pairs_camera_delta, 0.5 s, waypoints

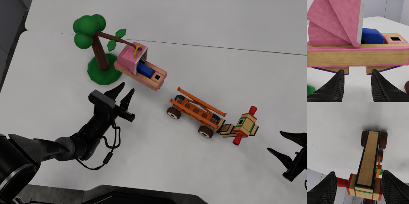R 346 115 683, -45 -29 84, -63 77 -8, 48. L -83 -38 772, 52 -74 44, 85 49 -18, 29. Camera 870, 0 -35 -94

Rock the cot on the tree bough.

R: position x=-13 y=+31 z=-45 rotation rx=+7.2 ry=+21.2 rz=-27.4 grip=+1 | L: position x=+0 y=-1 z=-1 rotation rx=+0.4 ry=-0.3 rz=+0.5 grip=+1
